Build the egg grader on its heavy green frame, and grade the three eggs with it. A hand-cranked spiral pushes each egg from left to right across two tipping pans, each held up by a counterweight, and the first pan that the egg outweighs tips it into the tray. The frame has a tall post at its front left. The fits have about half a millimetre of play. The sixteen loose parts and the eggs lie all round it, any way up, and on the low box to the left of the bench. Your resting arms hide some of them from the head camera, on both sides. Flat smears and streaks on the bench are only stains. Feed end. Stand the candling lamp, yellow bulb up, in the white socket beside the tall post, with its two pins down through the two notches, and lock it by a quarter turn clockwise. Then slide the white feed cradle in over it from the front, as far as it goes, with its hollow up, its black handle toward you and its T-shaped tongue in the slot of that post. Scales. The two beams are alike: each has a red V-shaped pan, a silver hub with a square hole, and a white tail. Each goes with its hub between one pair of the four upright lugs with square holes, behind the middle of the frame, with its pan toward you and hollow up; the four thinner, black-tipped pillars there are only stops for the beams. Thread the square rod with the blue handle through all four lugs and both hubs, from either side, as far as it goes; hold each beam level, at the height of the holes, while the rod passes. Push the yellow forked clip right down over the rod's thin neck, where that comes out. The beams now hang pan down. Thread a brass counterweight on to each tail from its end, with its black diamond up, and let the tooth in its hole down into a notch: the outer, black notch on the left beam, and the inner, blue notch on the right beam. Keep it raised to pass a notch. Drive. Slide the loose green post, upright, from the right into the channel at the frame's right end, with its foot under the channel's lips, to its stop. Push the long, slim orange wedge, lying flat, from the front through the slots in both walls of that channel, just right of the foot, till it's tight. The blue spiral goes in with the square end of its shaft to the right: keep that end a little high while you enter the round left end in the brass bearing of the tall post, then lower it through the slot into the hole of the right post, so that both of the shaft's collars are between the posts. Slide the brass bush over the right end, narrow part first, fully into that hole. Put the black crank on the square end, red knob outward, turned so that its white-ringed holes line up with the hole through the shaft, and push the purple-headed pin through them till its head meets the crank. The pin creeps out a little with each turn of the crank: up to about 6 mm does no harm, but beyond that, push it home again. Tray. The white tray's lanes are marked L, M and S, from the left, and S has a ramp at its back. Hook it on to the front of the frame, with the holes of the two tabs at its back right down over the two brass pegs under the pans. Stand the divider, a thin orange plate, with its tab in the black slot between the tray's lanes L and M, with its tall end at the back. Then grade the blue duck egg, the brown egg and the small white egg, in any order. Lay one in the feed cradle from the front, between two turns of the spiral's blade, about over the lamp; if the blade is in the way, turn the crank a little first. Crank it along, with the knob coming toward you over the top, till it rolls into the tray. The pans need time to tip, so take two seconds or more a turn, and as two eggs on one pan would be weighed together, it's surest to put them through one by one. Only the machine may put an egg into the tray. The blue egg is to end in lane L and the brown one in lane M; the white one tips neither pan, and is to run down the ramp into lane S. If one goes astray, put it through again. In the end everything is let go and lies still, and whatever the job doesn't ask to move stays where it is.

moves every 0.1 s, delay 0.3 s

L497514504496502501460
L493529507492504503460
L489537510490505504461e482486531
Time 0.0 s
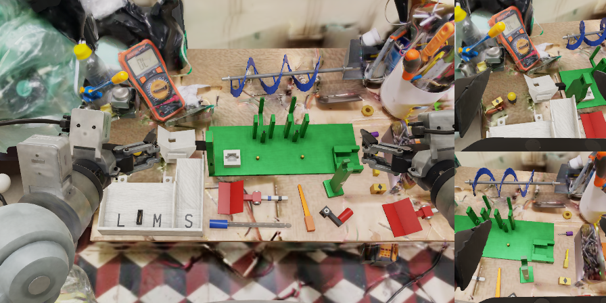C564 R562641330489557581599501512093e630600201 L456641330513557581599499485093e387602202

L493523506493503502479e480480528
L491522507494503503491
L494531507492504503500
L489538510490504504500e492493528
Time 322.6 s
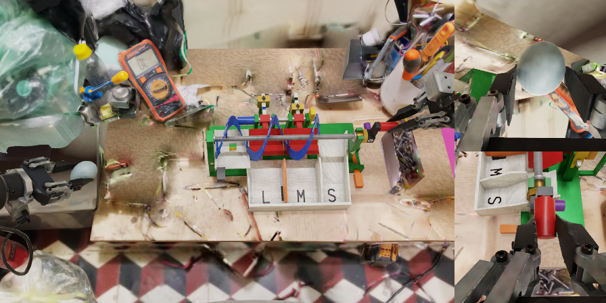C564 R575671345436577500499500600018e633572266 L427689330550571550430499572044e372557251

R500502498 L531496497500495498490
R500502498 L532496501501491500490
R500502498 L543494498501491499490
R500502498 L532496496500495498490
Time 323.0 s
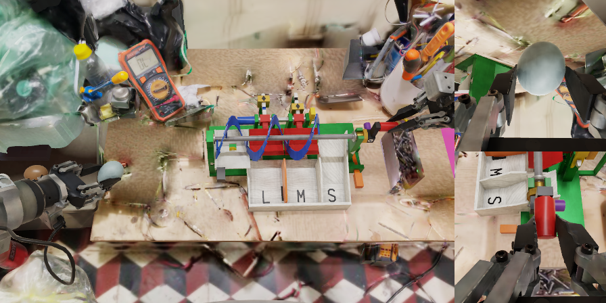C564 R575671345436577500499500600018e633572266 L438687330545570556423499563044e372559251

R500502498 L530497497500495498490
R500502498 L531496500501492499490
R500502498 L543494497500492498490
R500502498 L529496497500495498490
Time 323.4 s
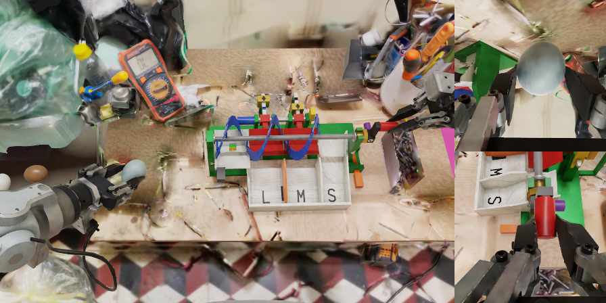C564 R575671345436577500499499600018e633572266 L450686330538569562416498554044e375562256

R500502498 L529496498500495499490e509516511
R500502498 L530497500501492500490e513522516
R500502498 L538495498501493498490
R500502498 L536496498500492498490
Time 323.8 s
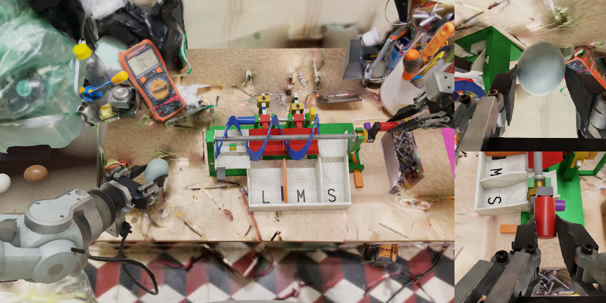C564 R575671345436577500499500600018e633572266 L461685330532568566411498545044e379568264

R500502498 L536496499500491499490
R500502498 L529496499501495498490
R500502498 L525497498501495499490
R500502498 L524498500501493500490
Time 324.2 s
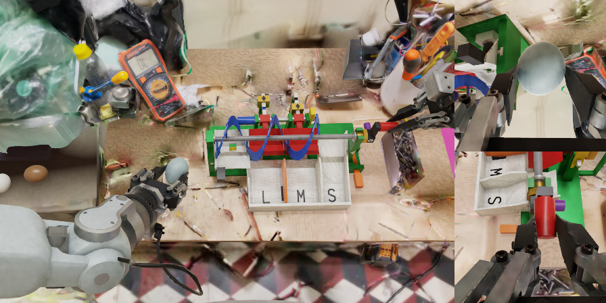C564 R575671345436577500499500600018e633572266 L475683329524567570406499534044e386577271

R500502498 L524497500500497498490
R500502498 L518498500500496499490
R500502498 L516498500500494500490
R500502498 L519498500501497499490e514516505
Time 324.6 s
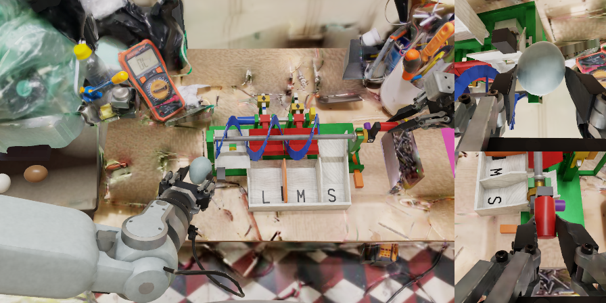C564 R575671345436577500499499600018e633572266 L485682328521566572404500528044e394584277

R500502498 L512499501501497500490e510513502
R500502498 L511498502501497500490
R500502498 L513498502500497499490
R500502498 L508499503
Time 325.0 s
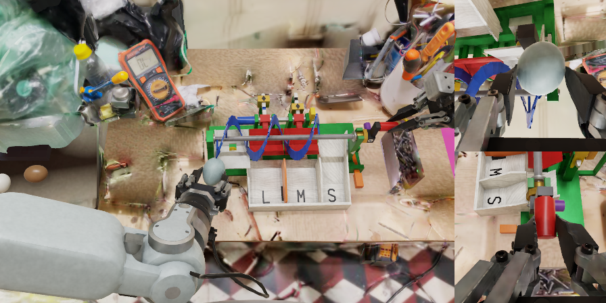C564 R575671345436577500499499600018e633572266 L490682328516566574402500521044e400589280

R500502498 L507499503501498500490
R500502498 L506499502
R500501498 L508499501500498500490
R500502498 L507499502
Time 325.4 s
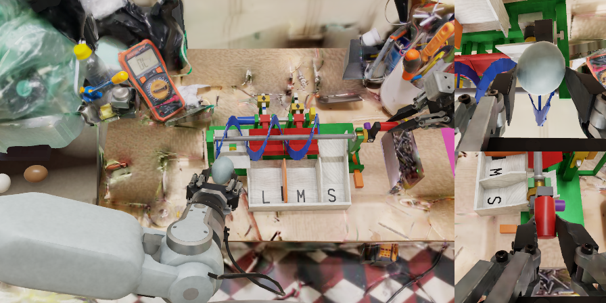C564 R575671345436577500499499600018e633572266 L494681328514565574402501519044e403592281

R500502498 L506500501500498500490
R500501498 L502500501e502506497
R500501498 Le499504496
R500502498 L499500502
